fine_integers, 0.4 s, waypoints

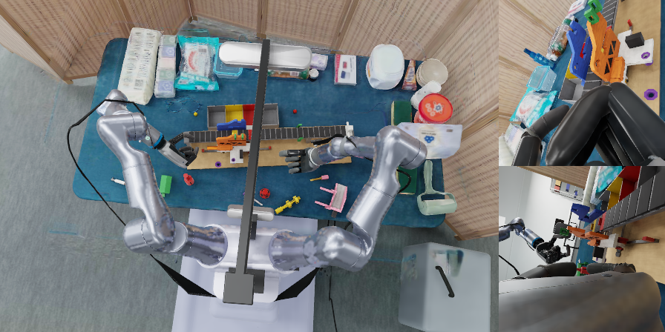R 333 -80 136, 26 96 -13, 23 -19 -96, 13, tips -10 102 112, -23 122 132, -28 81 85, -45 82 78, -63 85 73. L 343 217 148, 71 -50 -50, -69 -33 -65, 29, tips -4 92 121, 14 122 147, 16 84 79, 34 89 74, 51 87 66. Camera -70 -10 1304, 29 3 -96, 9 -100 0
33334,-7964,13618,-17165,-82,-3966,1270,-965,10223,11211,-2320,12244,13248,-2813,8145,8514,-4509,8250,7773,-6314,8526,7255,34251,21727,14823,-19598,17495,-15146,2928,-430,9152,12109,1426,12204,14685,1627,8393,7921,3414,8947,7373,5139,8747,6630

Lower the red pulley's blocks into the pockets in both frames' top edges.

33172,-13374,16306,-17113,-3422,-4776,1088,-976,10208,11246,-2323,12287,13260,-2812,8145,8513,-4509,8250,7773,-6314,8526,7255,32459,23395,14523,-23223,15928,-12765,3508,-448,9196,12028,1427,12202,14684,1625,8396,7916,3414,8947,7373,5137,8749,6626
